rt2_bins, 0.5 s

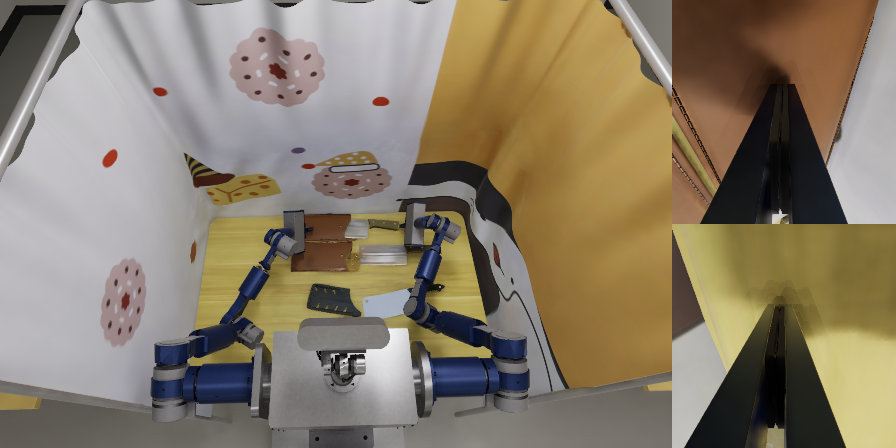R 611 -271 20, 43 12 -90, -90 9 -42, 0. L 604 99 25, 50 -35 -79, 84 1 54, 0. Camera -112 21 1369, 48 -2 -88, -3 -100 1

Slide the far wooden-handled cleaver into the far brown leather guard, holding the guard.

0 130 150 127 128 128 128 255 129 127 129 127 125 127 255
